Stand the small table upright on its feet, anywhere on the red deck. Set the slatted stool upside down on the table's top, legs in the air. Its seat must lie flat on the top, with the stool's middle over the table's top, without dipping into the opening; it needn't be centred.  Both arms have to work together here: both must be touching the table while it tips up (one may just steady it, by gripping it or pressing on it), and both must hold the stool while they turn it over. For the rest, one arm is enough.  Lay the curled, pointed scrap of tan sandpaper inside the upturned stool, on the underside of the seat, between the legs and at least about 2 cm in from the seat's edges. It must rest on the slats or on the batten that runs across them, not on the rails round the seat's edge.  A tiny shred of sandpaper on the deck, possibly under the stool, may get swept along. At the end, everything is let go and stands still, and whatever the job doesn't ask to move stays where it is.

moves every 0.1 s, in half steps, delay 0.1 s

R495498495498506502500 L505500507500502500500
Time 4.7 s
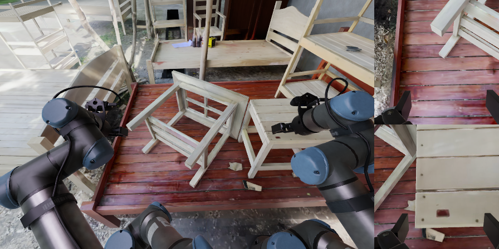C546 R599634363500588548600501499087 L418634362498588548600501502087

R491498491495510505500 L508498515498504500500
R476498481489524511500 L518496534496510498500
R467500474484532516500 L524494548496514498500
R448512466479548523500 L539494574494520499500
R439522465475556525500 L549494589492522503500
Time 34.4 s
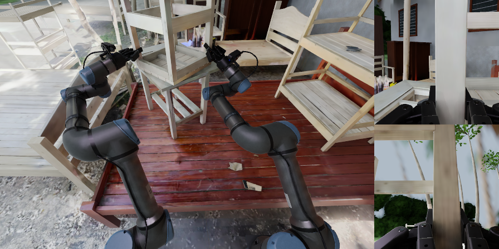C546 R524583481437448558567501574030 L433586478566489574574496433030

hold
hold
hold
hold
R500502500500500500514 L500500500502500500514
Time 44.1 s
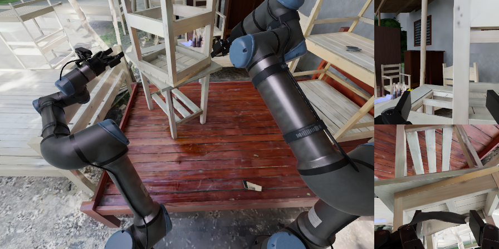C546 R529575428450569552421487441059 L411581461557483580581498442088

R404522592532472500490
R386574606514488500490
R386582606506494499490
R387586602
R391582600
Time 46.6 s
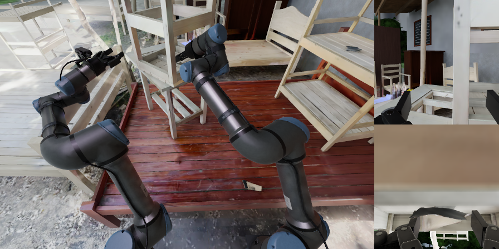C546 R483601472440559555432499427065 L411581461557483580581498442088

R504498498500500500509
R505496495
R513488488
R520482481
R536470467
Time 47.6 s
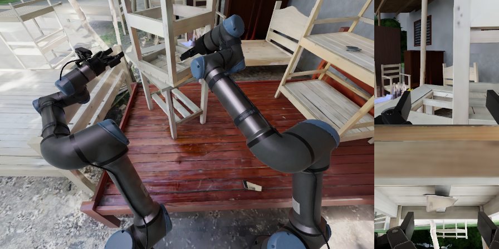C546 R498590458440559555432499427076 L411581461557483580581498442088

R596424414
R591428417
R576440430
R564452442
R542466463
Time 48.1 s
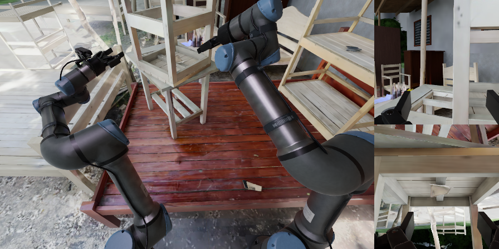C546 R517575440440559555432499427076 L411581461557483580581498442088

R529476474
R515488488
R509494493
R504498498
hold
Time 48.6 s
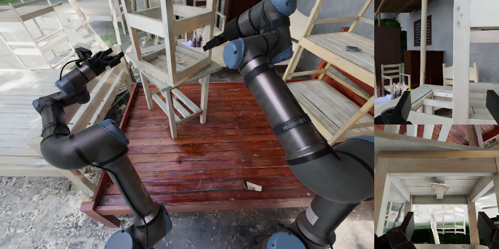C546 R522571436440559555432499427076 L411581461557483580581498442088

hold
hold
hold
hold
hold
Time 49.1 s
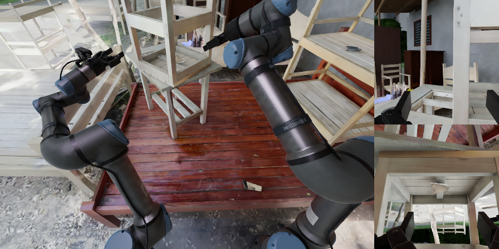C546 R522571436440559555432499427076 L411581461557483580581498442088

hold
hold
hold
hold
hold
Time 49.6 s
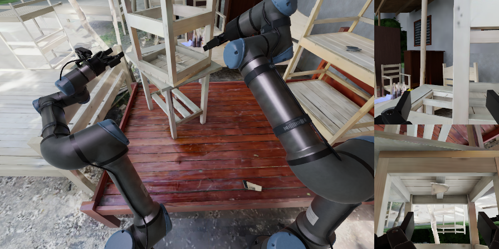C546 R522571436440559555432499427076 L411581461557483580581498442088

hold
hold
hold
hold
hold
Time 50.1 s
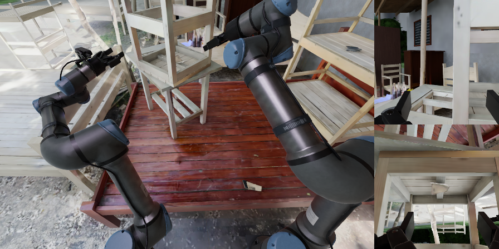C546 R522571436440559555432499427076 L411581461557483580581498442088

done
